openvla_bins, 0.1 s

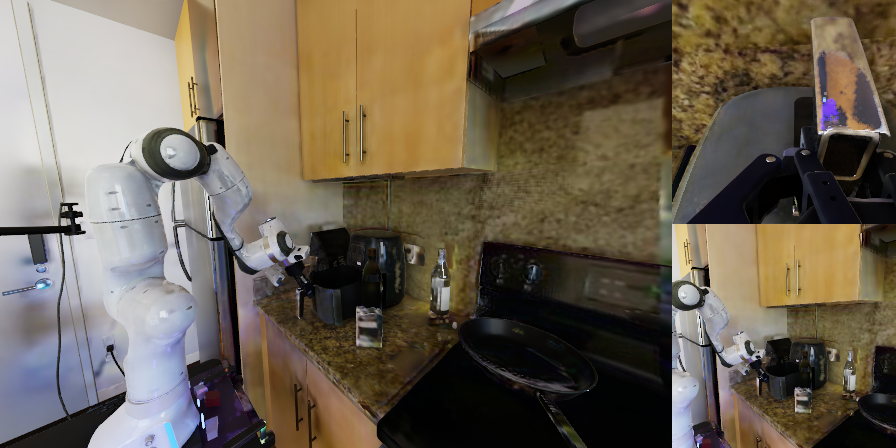R -112 285 946, 38 87 31, -48 -10 87, 32. Camera 528, -2 -99 -15

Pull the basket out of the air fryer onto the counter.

123 131 123 128 126 128 1
